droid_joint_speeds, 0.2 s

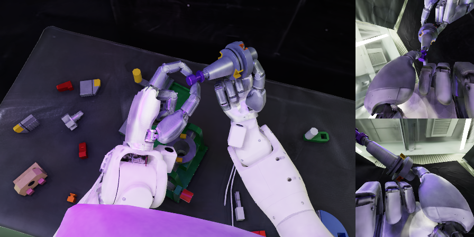R joints 49 -13 33 52 13 46 17, 554 -50 298, 8 13 99, -66 -73 15, 28, tips -44 -76 199, -42 -113 200, -21 -75 99, -2 -79 92, 15 -87 82. L joints 7 -11 62 115 -121 -30 -17, 466 43 322, 71 -70 9, 69 71 13, 14, tips -42 86 194, -42 110 196, -20 75 102, 0 77 96, 19 83 84. Camera 187 3 796, 38 9 -92, 24 -97 0

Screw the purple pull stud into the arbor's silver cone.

[0.00, 0.01, 0.00, -0.02, 0.00, 0.00, -0.01, 1.00, 0.000, 0.000, 0.000, 0.000, 0.000, 0.000, 0.000, 0.000, 0.000, 0.000, 0.000, 0.000, 0.000, 0.000, 0.000, -0.01, -0.01, 0.01, 0.01, 0.00, 0.00, 0.00, 1.00, 0.000, 0.000, 0.000, 0.000, 0.000, 0.000, 0.000, 0.000, 0.000, 0.000, 0.000, 0.000, 0.000, 0.000, 0.000]
